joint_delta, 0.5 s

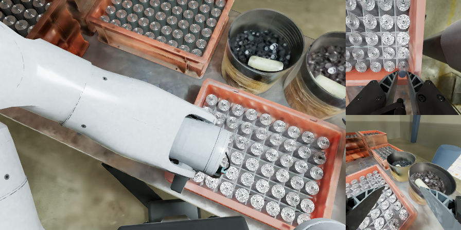R joints 13 57 -8 -127 55 30 49, 251 -413 278, 78 28 -56, 35 -94 1, 78. L joints -31 -84 29 -126 -86 52 -14, 188 -28 145, 0 0 -100, -89 46 0, 17. Camera 102 7 793, 33 -2 -95, -8 -100 0

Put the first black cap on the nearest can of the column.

L477435568510455412548493
